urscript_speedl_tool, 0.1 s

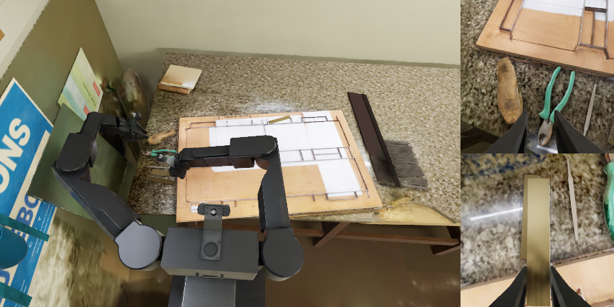R -233 1016 578, -48 88 8, 14 -1 99, 23. L -374 950 743, 67 70 23, 32 1 -95, 27. Camera 1088, 2 83 56, 100 -2 0

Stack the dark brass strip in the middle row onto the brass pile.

speedl(in_tool([0.026, -0.036, 0.079, 0.04, 0.00, -0.02]), a=5) # right
rq_move(226) # right
speedl(in_tool([0.000, 0.000, 0.000, 0.00, 0.00, 0.00]), a=5) # left
rq_move(183) # left
